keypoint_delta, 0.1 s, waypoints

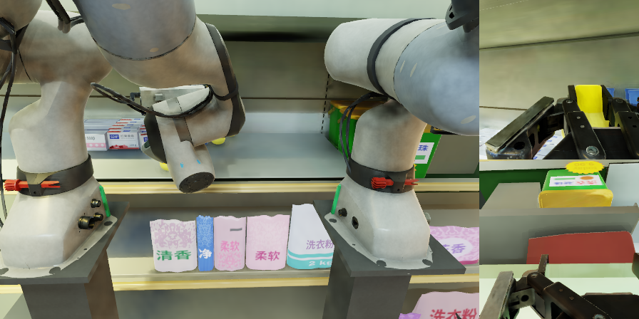R 482 -42 699, -1 86 50, -100 1 -4, 88. L -197 144 811, -35 -35 87, 93 -1 38, 29. Camera 369, 1 38 92, 100 -2 0

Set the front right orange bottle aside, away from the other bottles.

L500503499516502507486502496
